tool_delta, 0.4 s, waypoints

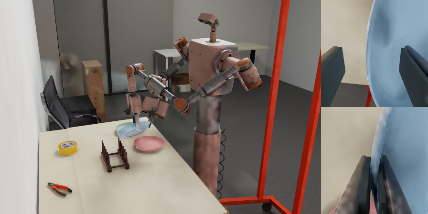R -67 711 1641, -29 69 -66, -95 -30 11, 5. L -131 662 1553, 10 99 -12, -34 15 93, 43. Camera 908, 0 34 94, 100 0 0

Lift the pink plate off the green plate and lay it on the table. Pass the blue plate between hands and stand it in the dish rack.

R500500500500500500495 L501498469497503501535
